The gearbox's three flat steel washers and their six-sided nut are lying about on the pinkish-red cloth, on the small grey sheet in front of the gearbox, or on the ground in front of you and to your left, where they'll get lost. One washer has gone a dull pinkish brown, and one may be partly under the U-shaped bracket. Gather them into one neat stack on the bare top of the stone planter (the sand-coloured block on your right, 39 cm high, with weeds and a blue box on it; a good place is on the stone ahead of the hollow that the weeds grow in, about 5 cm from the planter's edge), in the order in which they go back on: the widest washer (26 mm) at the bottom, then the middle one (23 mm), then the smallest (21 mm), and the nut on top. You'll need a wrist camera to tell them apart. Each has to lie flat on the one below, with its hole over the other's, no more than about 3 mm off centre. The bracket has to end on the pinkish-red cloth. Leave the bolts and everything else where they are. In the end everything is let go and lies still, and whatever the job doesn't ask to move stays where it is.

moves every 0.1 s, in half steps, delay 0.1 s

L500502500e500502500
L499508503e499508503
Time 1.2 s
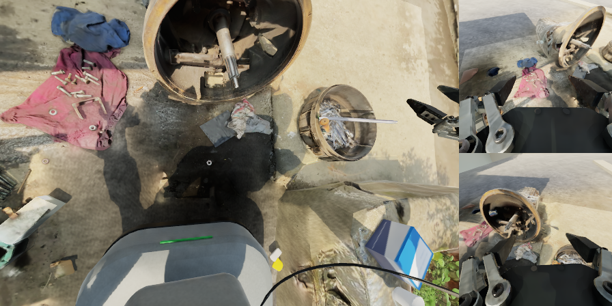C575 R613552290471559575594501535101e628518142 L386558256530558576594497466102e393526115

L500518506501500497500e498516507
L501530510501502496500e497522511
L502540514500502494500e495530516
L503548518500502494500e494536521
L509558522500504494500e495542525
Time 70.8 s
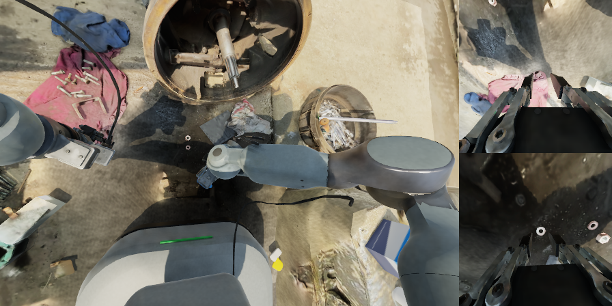C575 R522686249500600499424500565036e590549246 L436642264500600500460500408036e371538208

R499512503497500503500
R496512499
R499512503496502501500
R496512501
R497512503499500503500
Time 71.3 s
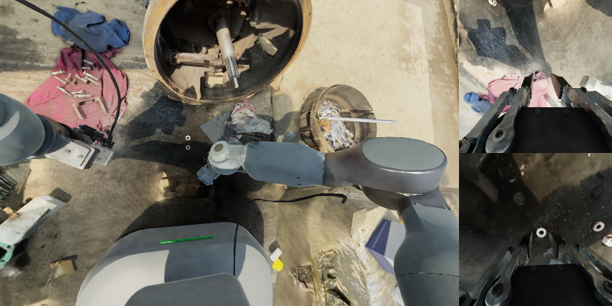C575 R522689249499600496424501565036e589550245 L436642264500600500460500408036e371538208

R498510501
R498508501
R498506501
R500500500
hold
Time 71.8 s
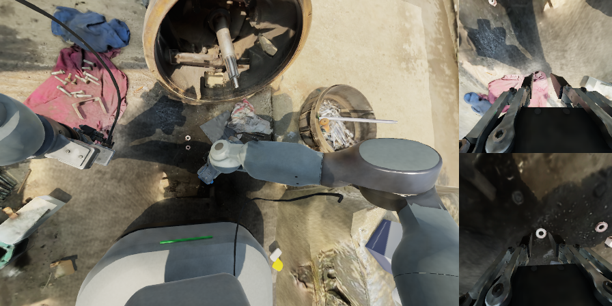C575 R522690250498600496424501565035e588551245 L436642264500600500460500408036e371538208

R500498500
hold
R499500498
R499502498
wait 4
R498500501
R494500502
R496502501
R496502501
R496502501
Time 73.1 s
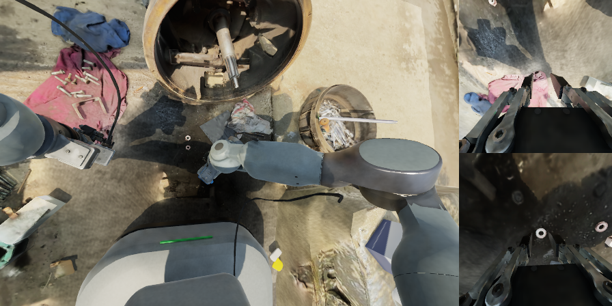C575 R522690250498600496424501565035e588551245 L436642264500600500460500408036e371538208

R496502501
R496502501500500500481
R496502501500500500481
R499502498500500500486
hold
hold
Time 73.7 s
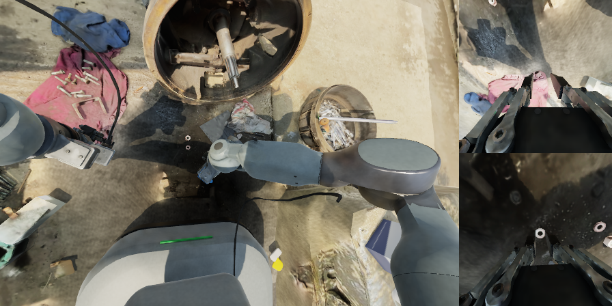C575 R522690250498600496424501565022e589551245 L436642264500600500460500408036e371538208

hold
R501494497500500500506
R501486497
R528454504500506500500
R558426511500512500500
R581420519500516500500
R581424517500516500500
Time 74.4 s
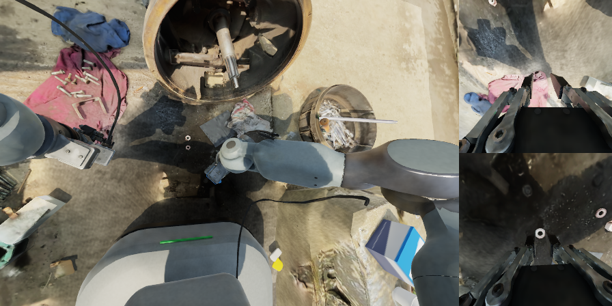C575 R529683250498600496427502569022e596546244 L436642264500600500460500408036e371538208

R585428518502518499500
R585428518502518499500
R587428517502518499500
R586428520503518501500
R588428519503518501500
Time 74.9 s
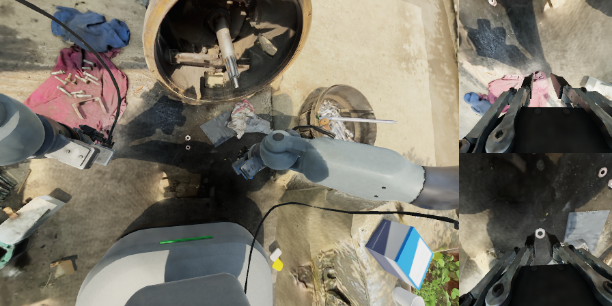C575 R554665254499600497440502580022e618528233 L436642264500600500460500408036e371538208

R587428517502520499500
R586428515502520499500
R585426511503518501500
R588426506502520499500
R589428502502520499500
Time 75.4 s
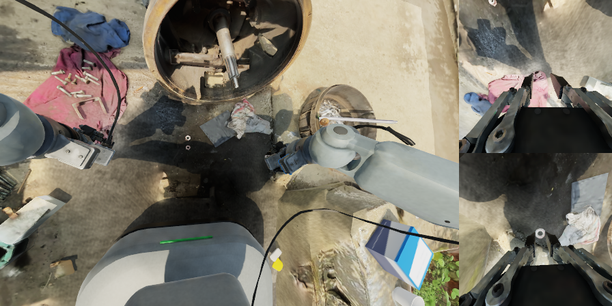C575 R578648257499600497455502589022e632514215 L436642264500600500460500408036e371538208

R588428500503520501500
R589426496502520499500
R588426494502520499500
R586428492504520499500
R588428487504522499500
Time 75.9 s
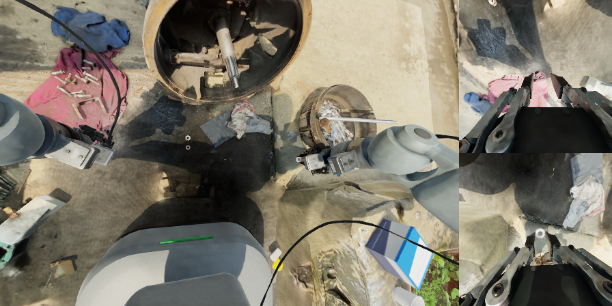C575 R601631254500600497472503596022e638505191 L436642264500600500460500408036e371538208

R585428484502522499500
R587428484504520499500
R591428482504520499500
R592428478504522499500
R590428479504524499500
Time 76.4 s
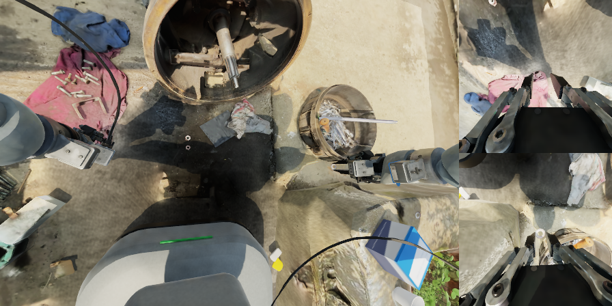C575 R624614248500600498490502599022e638502169 L436642264500600500460500408036e371538208

R588428475504522499500
R590428472504522499500
R591428470503522497500
R591430470503522497500e486484462
R589430468502522499500e489476470
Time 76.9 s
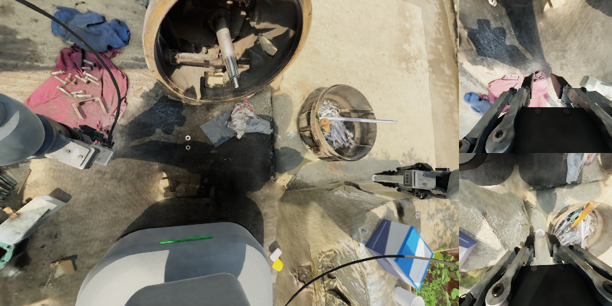C575 R646597239501600499509501600022e635502154 L436642264500600500460500408036e371538208

R593430461501524497500
R592430459501524497500
R588430460502522499500
R589430464504522499500e493462492
R592430459503524497500e493440498
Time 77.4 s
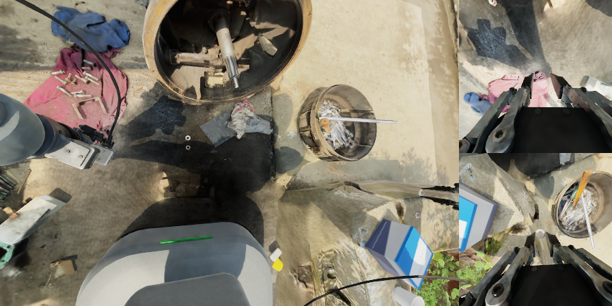C575 R667580229501600499528500596022e632498148 L436642264500600500460500408036e371538208

R561456473501514496500
R524484490
hold
R497498505
R497498505
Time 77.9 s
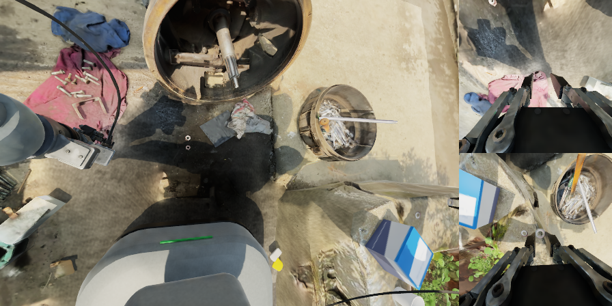C575 R677573225503600499536499593022e631491148 L436642264500600500460500408036e371538208

R497498505
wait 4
R503510495e498492501
R506536479e494468500
R511562453498498501500e488440502
R513574427e484420509
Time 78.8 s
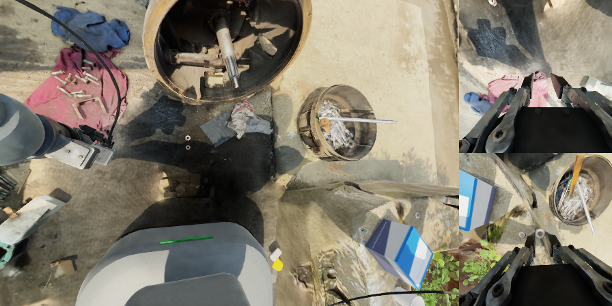C575 R677577225503600502534497594022e631487148 L436642264500600500460500408036e371538208

R513566421e481414520
R512550425496504501500e483424526
R509528443496504501500e488450523
R508510466e495478510
R505502488
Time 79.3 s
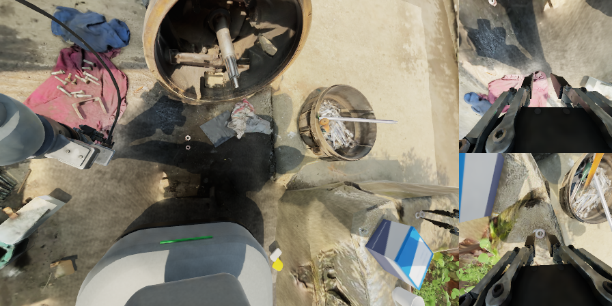C575 R679589211502600500535499594022e627471152 L436642264500600500460500408036e371538208

R503500495
R503500495
R503500495
R503500495
R503500497
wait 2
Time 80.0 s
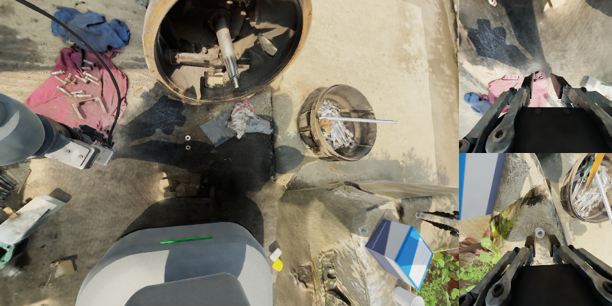C575 R680589210502600500535499594022e627470152 L436642264500600500460500408036e371538208

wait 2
R500506500
R500512500
R499510498
R498508501
R500506500
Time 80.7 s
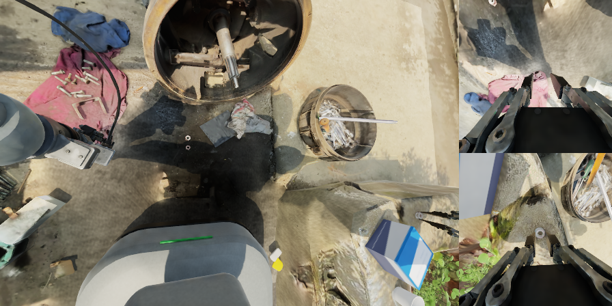C575 R680591210502600500535499593022e627471152 L436642264500600500460500408036e371538208

R499504503
hold
hold
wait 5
R500500500500500500514
R500500500500500500509
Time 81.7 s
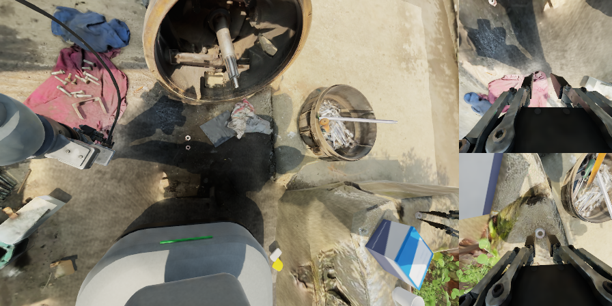C575 R680591210502600500535499594023e627471153 L436642264500600500460500408036e371538208

R500500500500500500506
hold
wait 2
R500498500500500500506
R500496500500500500506
R500484500
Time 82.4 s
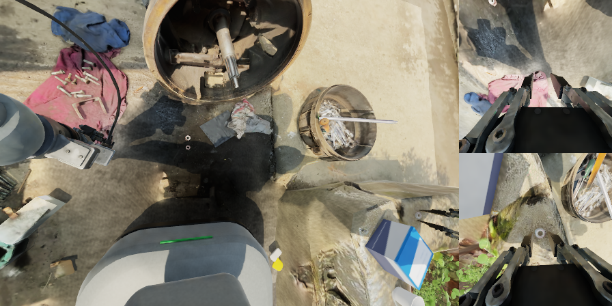C575 R680591210502600500535499594033e627471153 L436642264500600500460500408036e371538208

R500474500
R484448517500490500500
R465428536500480500500
R449428560502468499500
R441440566502462499500
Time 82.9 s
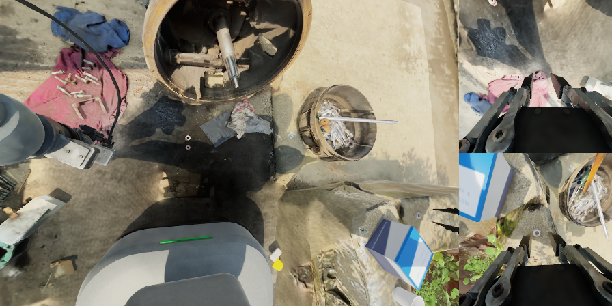C575 R676580214502600499527500596036e625468151 L436642264500600500460500408036e371538208

R433448569502462499500
R435446568500462500500
R435446568500462500500e498480521
R436448570502460499500e498476528
R437448566500460500500
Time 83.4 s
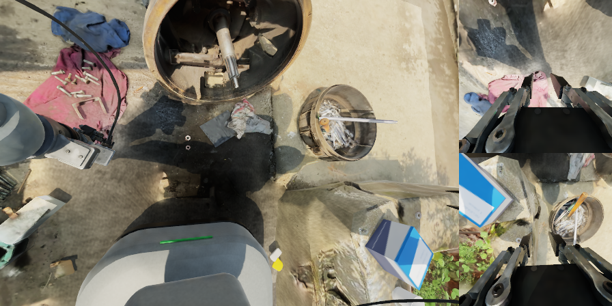C575 R660566231502600501494499600036e625466153 L436642264500600500460500408036e371538208

R437446566500462500500
R459468544500478500500e499484523
R484490515500492500500e494480514
R501500496
hold
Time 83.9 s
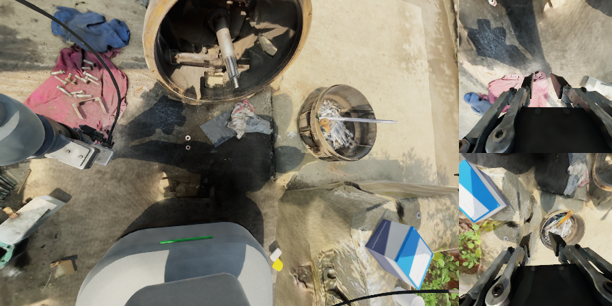C575 R651559241502600501474500597036e626463158 L436642264500600500460500408036e371538208

hold
R500504500e502502499
R497520503501502504500e508512504
R492544509500504506500e519528513
R489570512497506509500e528544523
R480592517495506512500e535558531
R472612519493506513500e537570539
